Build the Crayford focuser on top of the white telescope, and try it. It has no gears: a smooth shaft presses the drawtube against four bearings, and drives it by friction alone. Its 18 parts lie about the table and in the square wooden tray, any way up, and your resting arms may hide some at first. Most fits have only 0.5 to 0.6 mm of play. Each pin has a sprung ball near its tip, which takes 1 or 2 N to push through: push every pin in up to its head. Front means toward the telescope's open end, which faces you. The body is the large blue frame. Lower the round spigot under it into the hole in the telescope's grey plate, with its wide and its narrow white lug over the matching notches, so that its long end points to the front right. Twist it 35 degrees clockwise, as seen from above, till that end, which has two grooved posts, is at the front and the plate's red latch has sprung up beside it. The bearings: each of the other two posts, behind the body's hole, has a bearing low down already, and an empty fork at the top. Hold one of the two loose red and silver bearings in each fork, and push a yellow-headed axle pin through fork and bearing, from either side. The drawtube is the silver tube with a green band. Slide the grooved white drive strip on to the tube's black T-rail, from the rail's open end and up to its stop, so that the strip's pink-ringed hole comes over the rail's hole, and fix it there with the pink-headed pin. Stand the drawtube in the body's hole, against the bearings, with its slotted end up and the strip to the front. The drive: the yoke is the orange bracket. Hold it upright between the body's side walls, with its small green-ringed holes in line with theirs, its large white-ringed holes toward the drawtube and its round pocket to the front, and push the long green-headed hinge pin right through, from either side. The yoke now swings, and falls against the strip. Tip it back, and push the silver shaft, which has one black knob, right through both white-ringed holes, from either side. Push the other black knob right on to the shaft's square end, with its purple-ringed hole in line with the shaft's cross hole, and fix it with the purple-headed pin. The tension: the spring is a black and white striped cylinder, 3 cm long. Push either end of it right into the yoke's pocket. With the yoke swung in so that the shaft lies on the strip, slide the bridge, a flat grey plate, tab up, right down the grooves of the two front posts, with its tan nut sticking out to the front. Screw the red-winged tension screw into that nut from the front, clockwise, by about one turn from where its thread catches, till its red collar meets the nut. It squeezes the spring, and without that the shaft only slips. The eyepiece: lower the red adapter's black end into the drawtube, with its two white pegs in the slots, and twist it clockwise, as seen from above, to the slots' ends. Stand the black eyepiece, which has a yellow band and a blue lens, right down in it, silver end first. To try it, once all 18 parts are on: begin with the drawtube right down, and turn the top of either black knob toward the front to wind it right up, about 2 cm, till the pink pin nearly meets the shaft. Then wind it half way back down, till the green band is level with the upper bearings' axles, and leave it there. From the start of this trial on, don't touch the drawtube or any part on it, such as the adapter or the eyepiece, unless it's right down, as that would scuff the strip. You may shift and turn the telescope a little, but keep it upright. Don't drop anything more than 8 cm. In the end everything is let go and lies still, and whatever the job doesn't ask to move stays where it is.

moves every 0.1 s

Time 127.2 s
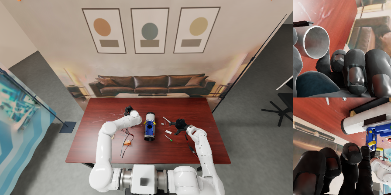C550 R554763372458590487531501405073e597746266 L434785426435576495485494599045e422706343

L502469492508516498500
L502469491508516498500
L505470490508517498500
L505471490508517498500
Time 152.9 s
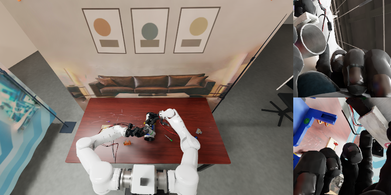C550 R496754376462497407574438472018e571732326 L491750369582513555552443436043e385721320

R503503499505495496500
R505504500507494495500
R506505500508493493500
R505504500505495495500
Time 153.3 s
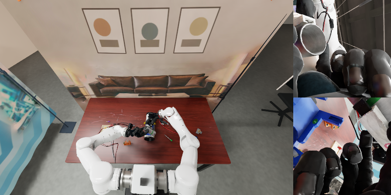C550 R497756376470508405571436472018e570729328 L491750369582513555552444436043e385721320

R503502500504496496500
R504504499505495496500
R503503499504496497500
R502503498
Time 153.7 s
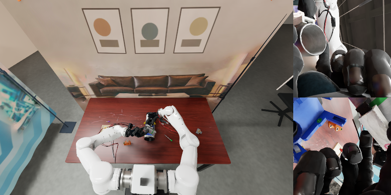C550 R498756376474514404570435471018e570727329 L491750369582513556552444436043e385721320

R502503498
R502503498
R502503498
R501503498
R501502498
R501502498
R500502499
hold
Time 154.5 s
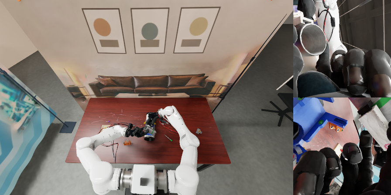C550 R499757376475515404570434472018e570727329 L491750369582513555552444436043e385721320

hold
hold
hold
R499500499500500500521
R500500499500500500521
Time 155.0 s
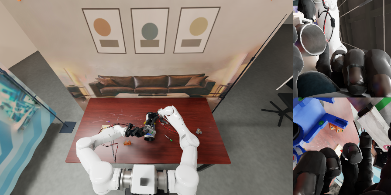C550 R498757375475515404569434472027e570727329 L490750370582513556552443436043e385721319

R500499500500500500511
R500498502 L502499498
R500498502 L502499498
R499498501 L502499498
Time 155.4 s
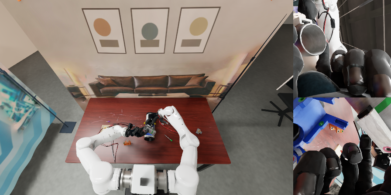C550 R499757375475515404569433472032e570727329 L490750370582513556552443436043e385721319

hold
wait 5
L500500500500500500490
hold
hold
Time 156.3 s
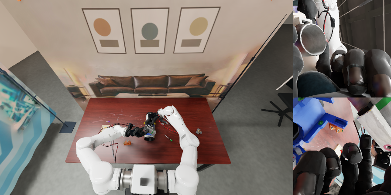C550 R498757376475515404569434472032e569727329 L491750369582513556552444436043e385721320

hold
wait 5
R501498506
R501496512
R501492520
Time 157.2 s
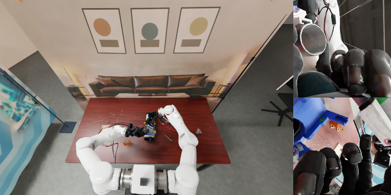C550 R499756378475515404570434472032e566725331 L491750369582513556552444436042e385721320

R501490525
R510490528503501499500
R520492529506502497500
R520494523506502496500
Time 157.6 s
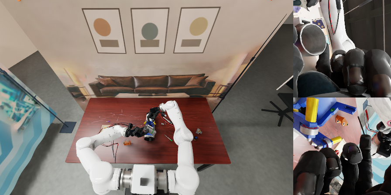C550 R503752388475520405568434468032e558718337 L491750369582513556552444436042e385721320

R524497518508502495500
R530500516511502494500
R532501514510502494500
R531500513511502494500
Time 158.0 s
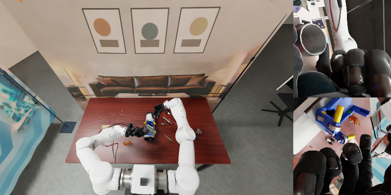C550 R514752394475534410562434458032e562713337 L491750369582513556552444436042e385721320

R532501514512502493500
R531501512511502494500
R530502512511502494500e521490495
R533504513512502493500e521491494
